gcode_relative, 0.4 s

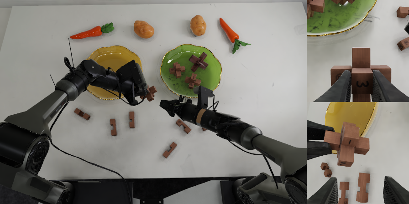R 272 -53 133, 49 71 -50, 14 -64 -76, 42. L 326 28 139, 10 -67 -73, -95 -29 14, 17. Camera 0 0 850, 37 -1 -93, -2 -100 0

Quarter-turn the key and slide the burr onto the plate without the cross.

T1 G91 G1 X-19.3 Y11.6 Z-22.8 A-25.0 B-9.4 C17.7 S42.5
T2 G91 G1 X57.4 Y35.6 Z-6.7 A10.0 B2.4 C13.2 S1.7
